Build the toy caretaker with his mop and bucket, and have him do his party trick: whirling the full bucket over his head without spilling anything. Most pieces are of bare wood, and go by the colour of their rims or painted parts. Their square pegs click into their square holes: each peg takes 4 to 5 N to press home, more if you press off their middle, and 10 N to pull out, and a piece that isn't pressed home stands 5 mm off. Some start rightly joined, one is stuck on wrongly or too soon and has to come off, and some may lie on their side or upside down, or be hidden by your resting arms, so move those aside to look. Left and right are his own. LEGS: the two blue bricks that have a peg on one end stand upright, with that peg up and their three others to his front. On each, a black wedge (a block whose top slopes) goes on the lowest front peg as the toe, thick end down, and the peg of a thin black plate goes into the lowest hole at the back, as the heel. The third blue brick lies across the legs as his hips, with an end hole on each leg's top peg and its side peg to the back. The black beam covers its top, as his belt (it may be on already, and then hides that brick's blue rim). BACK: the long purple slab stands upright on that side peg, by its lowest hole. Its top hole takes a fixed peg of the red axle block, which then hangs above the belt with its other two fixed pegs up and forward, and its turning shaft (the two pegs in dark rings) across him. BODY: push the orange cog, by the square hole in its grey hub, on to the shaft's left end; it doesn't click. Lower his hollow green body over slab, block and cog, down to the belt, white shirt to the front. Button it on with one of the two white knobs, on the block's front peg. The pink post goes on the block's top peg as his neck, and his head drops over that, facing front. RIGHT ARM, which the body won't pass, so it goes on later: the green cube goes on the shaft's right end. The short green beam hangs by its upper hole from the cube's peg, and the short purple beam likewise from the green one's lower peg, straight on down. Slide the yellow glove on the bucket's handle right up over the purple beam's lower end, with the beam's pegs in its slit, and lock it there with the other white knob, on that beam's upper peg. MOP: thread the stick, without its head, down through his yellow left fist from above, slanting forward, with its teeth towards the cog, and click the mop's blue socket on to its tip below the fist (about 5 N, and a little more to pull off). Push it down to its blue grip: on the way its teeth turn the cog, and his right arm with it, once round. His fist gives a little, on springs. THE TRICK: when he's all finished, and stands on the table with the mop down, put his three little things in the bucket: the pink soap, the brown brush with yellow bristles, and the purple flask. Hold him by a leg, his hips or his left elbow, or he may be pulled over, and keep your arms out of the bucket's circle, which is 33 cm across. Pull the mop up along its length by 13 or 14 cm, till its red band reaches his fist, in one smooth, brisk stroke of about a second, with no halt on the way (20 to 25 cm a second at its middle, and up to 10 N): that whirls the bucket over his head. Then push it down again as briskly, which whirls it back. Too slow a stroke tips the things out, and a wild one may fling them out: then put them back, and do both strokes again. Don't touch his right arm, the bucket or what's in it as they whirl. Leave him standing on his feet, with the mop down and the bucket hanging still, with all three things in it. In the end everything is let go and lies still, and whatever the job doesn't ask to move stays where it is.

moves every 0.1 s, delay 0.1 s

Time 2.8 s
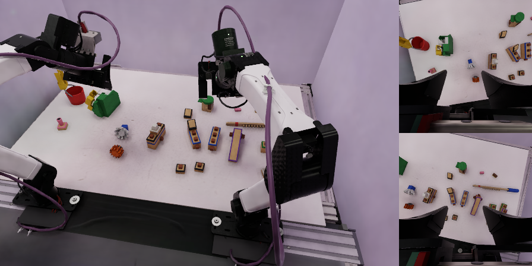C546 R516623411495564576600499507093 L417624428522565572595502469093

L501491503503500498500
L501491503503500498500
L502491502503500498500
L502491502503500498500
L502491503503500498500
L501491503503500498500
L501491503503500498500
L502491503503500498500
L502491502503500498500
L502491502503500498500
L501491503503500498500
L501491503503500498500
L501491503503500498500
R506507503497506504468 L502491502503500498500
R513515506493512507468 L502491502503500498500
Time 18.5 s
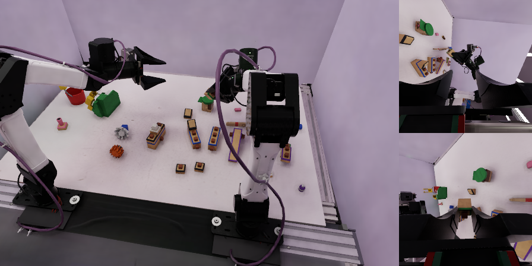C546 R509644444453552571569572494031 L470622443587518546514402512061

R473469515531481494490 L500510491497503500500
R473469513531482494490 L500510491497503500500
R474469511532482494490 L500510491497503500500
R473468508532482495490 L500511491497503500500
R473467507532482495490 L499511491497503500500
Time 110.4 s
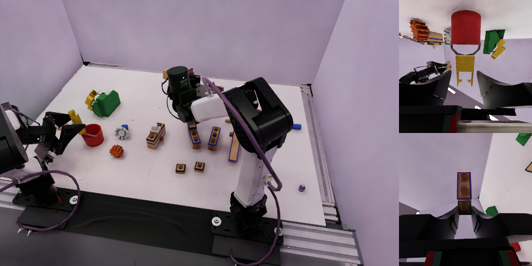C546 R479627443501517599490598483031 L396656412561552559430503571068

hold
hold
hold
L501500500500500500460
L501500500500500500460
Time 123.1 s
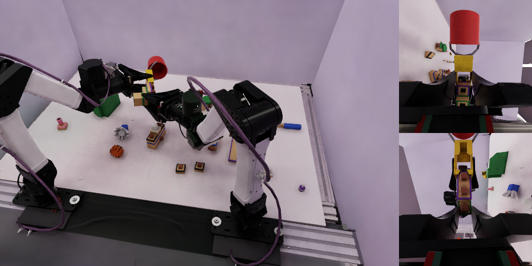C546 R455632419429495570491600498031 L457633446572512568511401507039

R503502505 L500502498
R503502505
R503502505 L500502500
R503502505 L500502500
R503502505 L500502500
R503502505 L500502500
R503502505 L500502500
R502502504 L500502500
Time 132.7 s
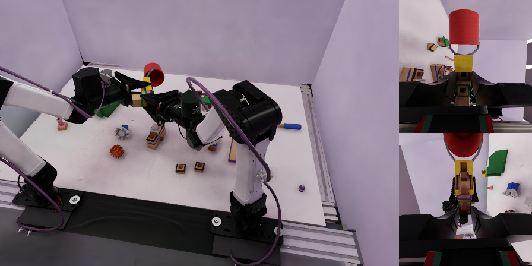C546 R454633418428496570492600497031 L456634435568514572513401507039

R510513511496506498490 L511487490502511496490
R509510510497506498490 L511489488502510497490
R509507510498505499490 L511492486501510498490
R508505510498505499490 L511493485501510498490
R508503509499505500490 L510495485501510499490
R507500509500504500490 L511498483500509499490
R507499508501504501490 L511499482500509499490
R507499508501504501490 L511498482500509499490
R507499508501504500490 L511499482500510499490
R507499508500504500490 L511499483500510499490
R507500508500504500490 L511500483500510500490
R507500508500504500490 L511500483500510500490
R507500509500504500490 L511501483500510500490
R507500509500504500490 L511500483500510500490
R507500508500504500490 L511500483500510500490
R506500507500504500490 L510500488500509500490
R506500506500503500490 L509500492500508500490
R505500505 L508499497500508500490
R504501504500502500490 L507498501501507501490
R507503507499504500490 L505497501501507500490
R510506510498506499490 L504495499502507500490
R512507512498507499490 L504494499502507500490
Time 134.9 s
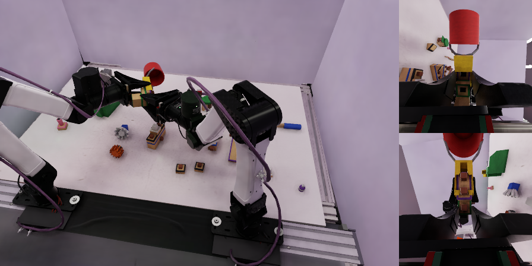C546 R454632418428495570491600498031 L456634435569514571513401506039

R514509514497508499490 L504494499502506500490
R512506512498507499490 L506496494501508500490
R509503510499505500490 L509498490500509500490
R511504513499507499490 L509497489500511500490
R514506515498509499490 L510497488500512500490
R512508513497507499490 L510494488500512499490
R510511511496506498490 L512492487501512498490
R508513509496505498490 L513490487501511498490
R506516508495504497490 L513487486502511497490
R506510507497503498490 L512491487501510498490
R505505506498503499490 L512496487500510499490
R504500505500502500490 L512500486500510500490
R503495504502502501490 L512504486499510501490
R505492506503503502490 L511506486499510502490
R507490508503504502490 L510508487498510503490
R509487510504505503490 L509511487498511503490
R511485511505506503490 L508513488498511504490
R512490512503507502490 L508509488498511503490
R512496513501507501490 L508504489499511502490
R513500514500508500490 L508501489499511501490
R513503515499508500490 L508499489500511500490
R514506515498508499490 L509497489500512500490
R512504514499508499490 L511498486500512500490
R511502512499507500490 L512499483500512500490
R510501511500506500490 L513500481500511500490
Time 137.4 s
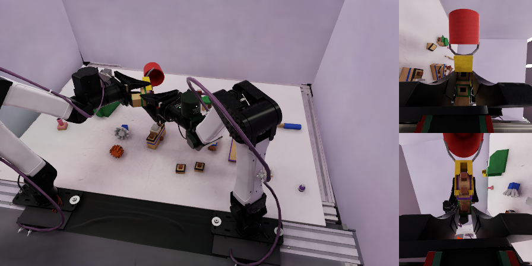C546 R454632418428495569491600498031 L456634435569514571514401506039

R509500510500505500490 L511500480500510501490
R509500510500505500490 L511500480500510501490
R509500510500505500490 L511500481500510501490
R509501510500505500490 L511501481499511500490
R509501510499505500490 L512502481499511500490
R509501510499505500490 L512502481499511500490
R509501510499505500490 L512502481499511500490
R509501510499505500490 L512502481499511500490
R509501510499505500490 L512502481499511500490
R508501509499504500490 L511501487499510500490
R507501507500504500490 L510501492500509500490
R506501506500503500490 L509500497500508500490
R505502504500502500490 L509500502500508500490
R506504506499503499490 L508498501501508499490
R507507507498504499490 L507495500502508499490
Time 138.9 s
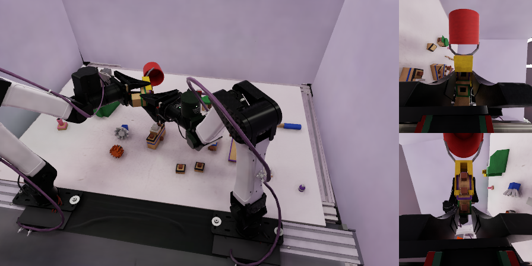C546 R454632418429495570491600498031 L456634435569514571514401506039

R508509507497503498490 L506492498503507498490
R509511508496504498490 L505490498504507498490
R511517510495505497490 L505486498505507497490
R513522512493507496490 L505482498506507496490
R512518511494506497490 L506485496505507497490
R510513510496505498490 L507489494504508497490
R509509509497505498490 L508492492503509498490
R508505508498504499490 L509495489502510499490
R511508511497506499490 L510493487501512498490
R513511514496508498490 L511491485501514497490
R509511510496505498490 L512491484501513497490
R505511505496502498490 L515490482501512497490
R505505506498502499490 L514495483501512498490
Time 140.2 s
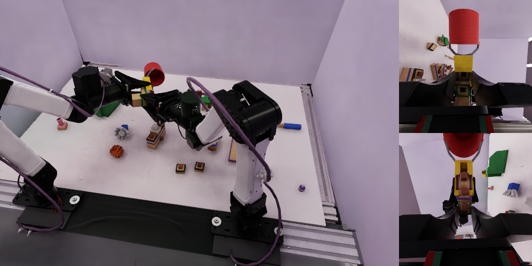C546 R454632418429496570491600497031 L456634435570514570514401506039

R505499506500502500490 L512500484500511500490
R506494506502502501490 L511504484499511501490
R506488506504502502490 L511509483499511502490
R510488510504505502490 L509510485498512502490
R514488514504508503490 L507510486498512502490
R514494514502508501490 L508505487499512501490
R513500514500508500490 L508500487500512500490
R513505514498507499490 L510496486500513499490
R513509514497507498490 L511493486501513498490
R513512514496507498490 L511491486501513498490
R512509513497507498490 L512493484501513498490
R511506512498506499490 L512495482501512499490
R511505512498506499490 L512496481500512499490
R510503511499506500490 L511498481500512499490
R510500511500505500490 L511500479500511500490
R509499510500505500490 L511500478500511500490
R509500510500505500490 L511501478500511500490
R510500511500505500490 L512501479500511500490
R510500511500505500490 L512501479500512500490
R510500511500505500490 L512501479499512500490
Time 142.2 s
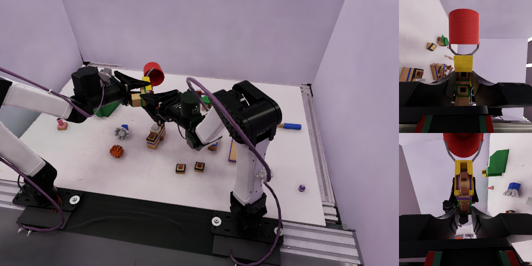C546 R454632418428495570491600498031 L456633435570514570514401506039

R510500511500505500490 L512501479499512500490
R510500511500505500490 L512501479499512500490
R510501511500505500490 L512501479499512500490
R510501511500505500490 L512501479499512500490
R509500509500504500490 L511501485500511500490
R508501508500503500490 L510500491500509499490
R506501506 L509500496500508499490
R505501504500501500490 L508499502501507499490
R503501501500500500490 L509499499501508499490
R500501499500498500490 L509498495501509498490
R497500494500495500490 L512496491501511498490
R494500491500493500490 L513495489501512498490
R497500495500495500490 L512496489501511498490
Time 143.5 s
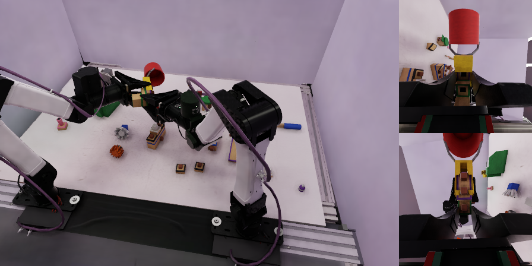C546 R454632418429496570491600497031 L456634435570514570514401506039

R500500498500498500490 L511496490501510499490
R502500502500500500490 L510497490501509499490
R505500505500502500490 L510498490500509499490
R505500505 L512498486500510499490
R505499506 L515498482500512499490
R507495507502503501490 L514502482499512500490
R508491509503504502490 L513505483499512501490
R510487510504505503490 L512509483498512501490
R511483511506506504490 L511512483498512502490
R512487513504507503490 L511509484498512502490
R514491515503508502490 L510506485499513501490
R515496516501509501490 L510503486499513500490
R516499517500509500490 L510500486499513499490
R515503516499508500490 L511497486500513498490
R513507514498507499490 L512493485500513498490
R512512513496507498490 L513490485501513497490
R510516511495506497490 L513486485502512496490
R509511510496505498490 L513489484501512497490
R508507509498504499490 L514493484501512497490
R508507509498504499490 L514493484501512497490
R507504508499503499490 L514495483500512498490
R506501507500503500490 L514497483500511499490
R505499506500502500490 L515499482500511499490
R507500508500503500490 L514499480500512499490
R509499511500505500490 L513499478500512499490
R511500512500506500490 L513500477500512499490
R511499512500506500490 L513500477500512499490
R510499512500506500490 L513500477499512499490
R510499512500506500490 L513500477499512499490
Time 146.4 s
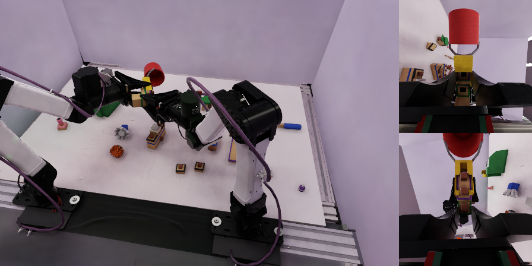C546 R454632418429496570491600497031 L456634435570514570514401506039

R510499512500506500490 L513500477499512499490
R510499512500506500490 L513500477499513499490
R510500512500506500490 L514500477499513499490
R510499512500506500490 L514500477499513499490
R510499512500506500490 L514500477499513499490
R510499511500505500490 L512499485499512499490
R509499510500505500490 L510499494500511499490
R509499509500504500490 L508499502500510499490
R508499509500504500490 L507498510500509499490
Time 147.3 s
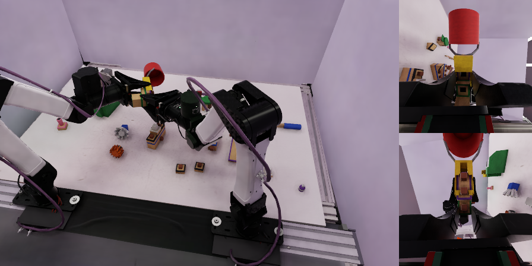C546 R454633418429496570492600497031 L456634435570514570514401506039

R508499508501503500490 L506498515500508500490
R506498505 L503496522501505500490
R504497503 L498495528
R502498500 L494495533502499500490
R501499498501497500490 L492496530501497500490
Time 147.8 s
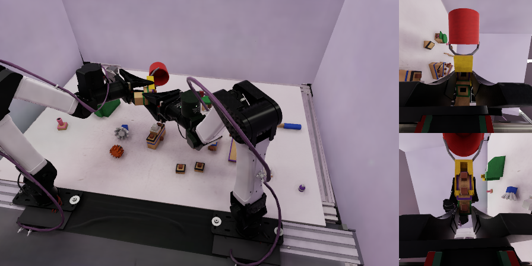C546 R456632421433496574491600497031 L459634438577514562514401506039

R499500495501495500490 L488497534502494500490
R498500493501494500490 L485497538502492501490
R497500492501493500490 L484497542502491501490
R496501491501493500490 L483497540502489501490
R495501489501493500490 L480498541502487501490
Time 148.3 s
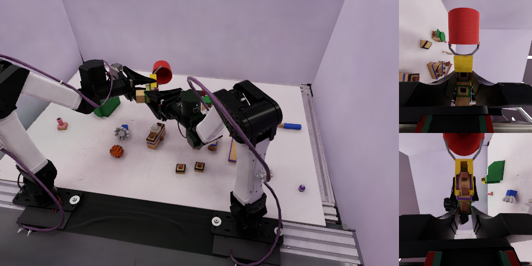C546 R457632422435496576491600498031 L461633440580513558513401505039

R494502488501492500490 L479499542502487501490
R494502488500492500490 L478499544502486501490
R493502487501492500490 L477498546502486501490
R494502488501493500490 L483499538502489501490
R495502490501494500490 L489499530501492501490
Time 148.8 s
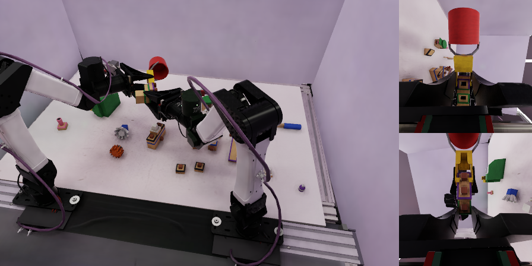C546 R456632422433496574491600498031 L457633447576513564513401505039

R496502490500494500490 L491499526501493501490
R496502490500494500490 L492499521501494501490
R496502490500494500490 L493499519501494501490
R496502490500494500490 L493499519501495501490
R496502490500494500490 L493499519501495501490
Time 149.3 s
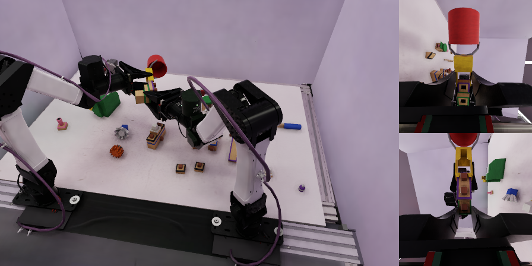C546 R456632421433496574491600498031 L456633449575513565513401505039

R496502490501494500490 L493499519501495501490
R496502490500494500490 L493499518501495501490
R497502491500495500490 L494499518501495501490
R497502492500496500490 L496500514501497501490
R497502492500496500490 L499502509
R498502493500496500490 L500503507
R498502493500496500490 L499503507
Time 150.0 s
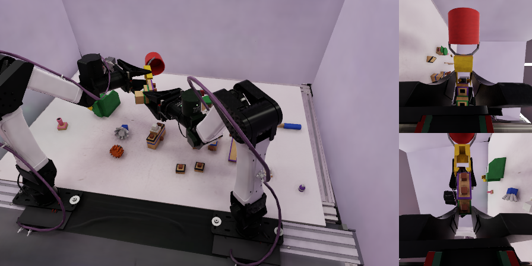C546 R456632421432496574491600498031 L455632451572513568513401504039

R498502492500496500490 L499503507
R497502492500496500490 L499503507
R498502493500496500490 L500502507
R497501493501496500490 L500503506
R497501493501496500490 L500502505
R497501493501496500490 L500501504
R497501493501496500490 L499501504
R498501493501496500490 L499501504
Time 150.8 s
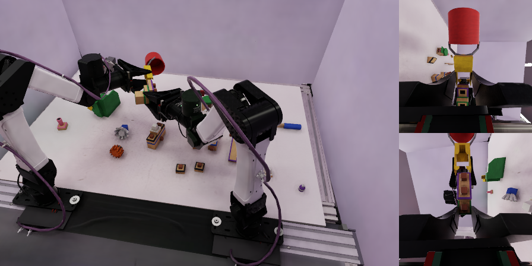C546 R456632421432496573491600497031 L455633452572513568514401505039

R498501493501496500490 L499501504
R499500495 L500501503
R499498497 L500501503
R499498498 L500502503
R500498498 L500502503
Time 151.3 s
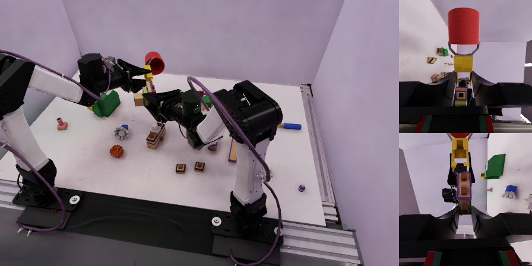C546 R455633420430497572492600497031 L454632452572513568514401504039

R500498498 L500502503
R500498498 L500501503
R500498498 L500501502
R500498498 L500501502
R500498499 L500503500499500499490
L499505499499500497490
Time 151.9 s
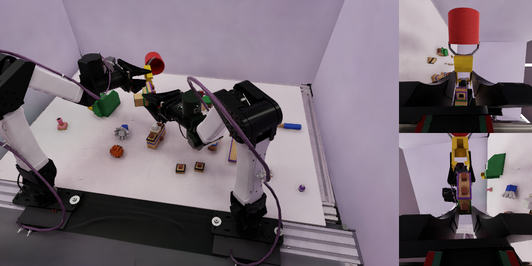C546 R455633419430496571492600497031 L454633453572513568514401505039

R500499501500500500490 L498508497499501496490
L498508497499501496490
L498508496498501497490
L499507495498501498490
L499506494498501498490
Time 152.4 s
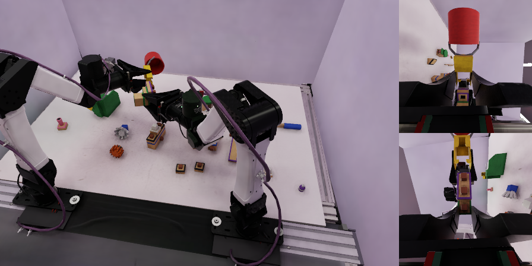C546 R455632419430496571491600497031 L454633453572511569512401504039

L499506494498501498490
L499507494498501498490
L499507494498501498490
L499507494497501498490
L499507494497501499490
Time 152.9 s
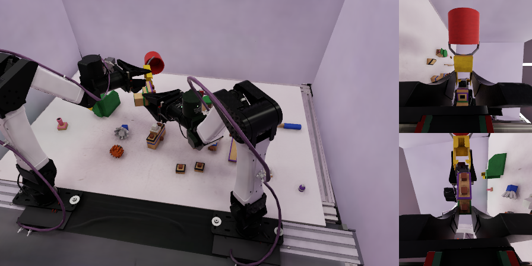C546 R455633419430496571492600497031 L454633453572511569512401503039

L499507494497501499490
L499507495497501499490
L499507494497501499490
L499507494497501499490
R500498500 L499508494497501499490
R500498500 L499508494497501499490
R500498500 L499508494497501499490
R500498500 L499507494497501499490
R500498500 L499507494497501499490
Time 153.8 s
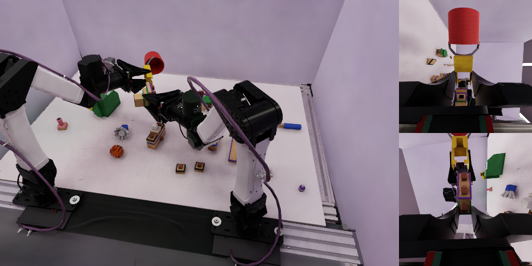C546 R455633419430497571492600496031 L454633453572511569511401504039

R500498500 L500506495
R500498500 L500504496
L500504496
L500504496
R500498500 L500504496
L500504496
R500498500 L500504496
L500502497
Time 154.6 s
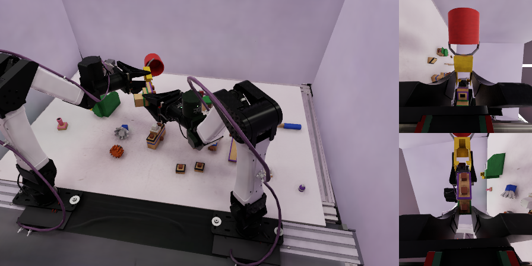C546 R455633419430497571492600496031 L454635452572512569511401506039

L501500498
L501498499
hold
L500499495
R500499500 L500499491
R501499501 L502498488501501499490
R501499502500501500490 L504495487502502499490
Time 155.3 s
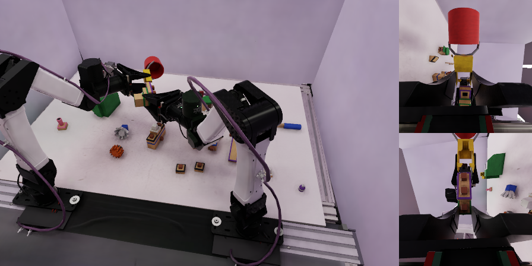C546 R455633419430497571492600496031 L453637451572514568511401508039

R501499502 L505489490503502498490
R501499502 L505485490504502498490
R501499502 L507486488504502498490
R501499502 L507487488503502498490
R501499502500501500490 L507488487503502498490
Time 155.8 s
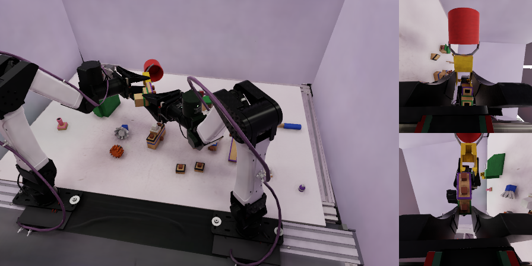C546 R455633419430497571492600496031 L453638449572514568511401509039

R502499503 L509488485503503498490
R502499503 L509488485503504499490
R502499504 L510488486503505499490
R503499504 L511488486503505499490
R503499504 L511489486503505499490
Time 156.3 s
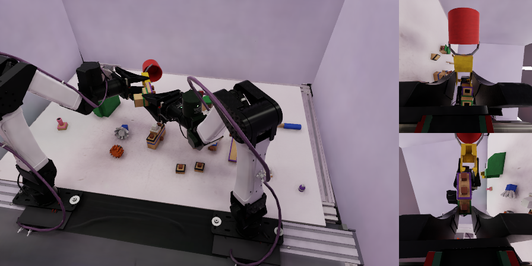C546 R455633419429497570492600497031 L452638449570514570511401509039

R503499504 L511489486503505499490
R502499504 L511489486503506499490
R502499504 L511489486503506499490
R502499504 L511489486503506499490
R502499504 L511489486503506499490
R502499504 L511489486503506499490
R502500504 L511489486503506499490
R502500504 L511490486503506499490
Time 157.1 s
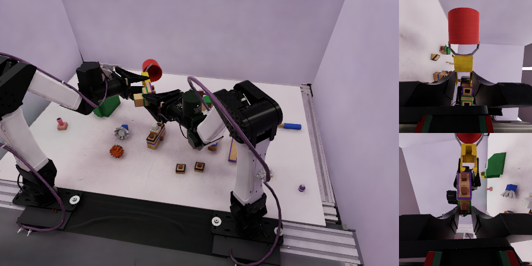C546 R455633419429496571492600497031 L452637449570514570511401509039

R502501504 L510492487502506499490
R502504504 L510495487502506499490
R502505505498503499490 L510498488501507500490
R502506505498503499490 L510499488501507500490
R502506505498503499490 L510499488501507500490
R501506504498502499490 L508500492501506499490
R501506503 L506501495501506499490
R501506503 L505503497501506499490
R501506503 L505502497501506499490
R500506503 L504504500501506499490
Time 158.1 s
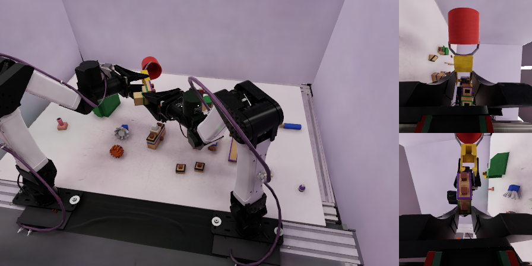C546 R455631419429494570491600499031 L452635449569512571510401507039

R500507502498501499490 L503505502501505498490
R500507501 L501507504501505498490
R499507501 L500508506500504498490
R499507501 L499508506499504499490
R499507501 L499507505499503500490
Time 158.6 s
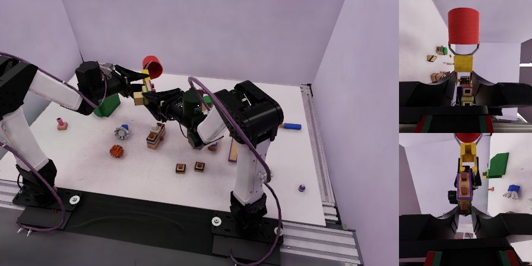C546 R455631419429495571491600498031 L453635449571509569508400505039

R499506501 L498506505
R499506501 L498506505
R499506501 L498506505
R499506501 L499506505
R499505501 L498506505
R499506501 L498506505
R499505501 L499506505
R500505501 L499506505
R500505501 L499506505
R500506501 L498506506
R499505501 L498506506
R500505501 L499505505
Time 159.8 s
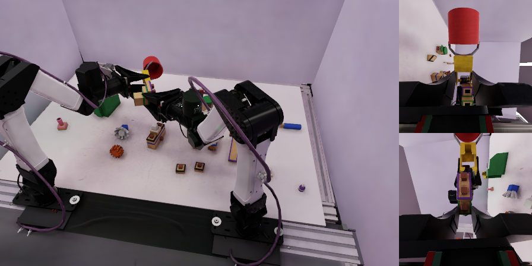C546 R455632419429496570492600498031 L453636449572509569508400505039

R500504501 L499504505
R500503501 L499503505
R500504501 L499503505
R500503501 L499503505
R500503501 L499503505
R500504501 L499503505
R500503501 L499503505
R500503501 L499502505
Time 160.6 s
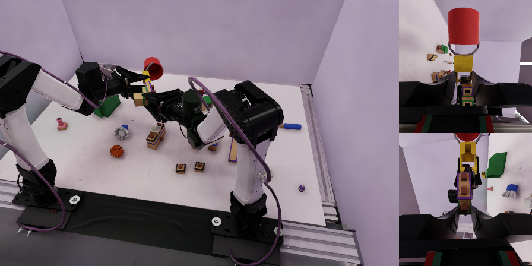C546 R455632419429496570492600497031 L453636449574509567508400505039

R500502501 L499501504
L499501503
R500502500 L499501503
R500502500 L498501504
R500502500 L499498504
R500502500 L500495504
R500502500 L501492503
R500502500 L500491504
R499502500 L499491504
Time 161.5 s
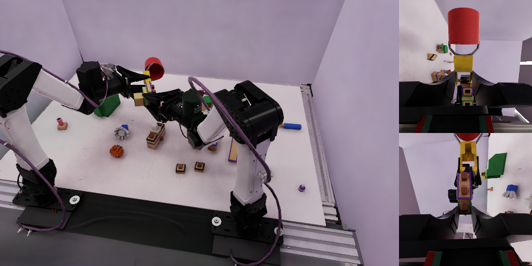C546 R455632419430496571492600498031 L454636450574510566508400506039

R499503500 L499492503
R499503500 L498492503
R500503500 L498492503501497500490
R499503500 L498492503501497500490
R499503500 L498492503501497500490
R499503499 L498492503501497500490
R499503500 L498492503501497500490
R499503500 L498493503501497500490
